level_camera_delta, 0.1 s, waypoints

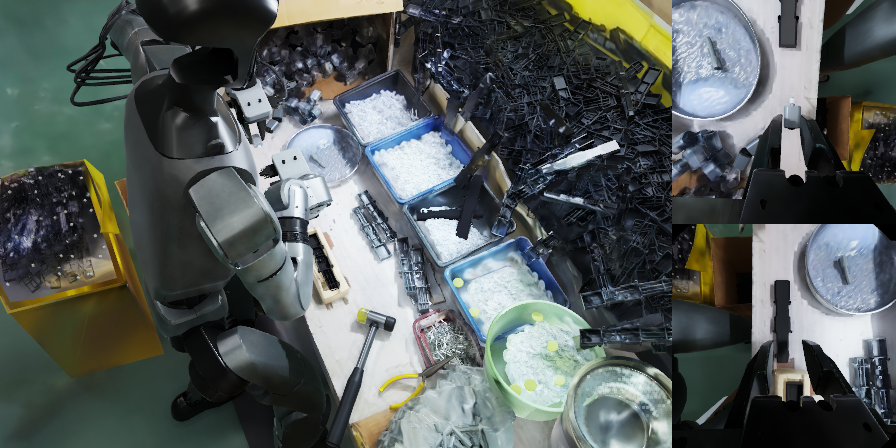R -70 952 667, -20 86 47, 93 1 37, 32. L -153 954 833, 13 92 -37, -92 -2 -38, 17. Camera 995, 0 83 55, 100 0 0

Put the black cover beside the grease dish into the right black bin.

R494501504502499501501 L501498501500502499483
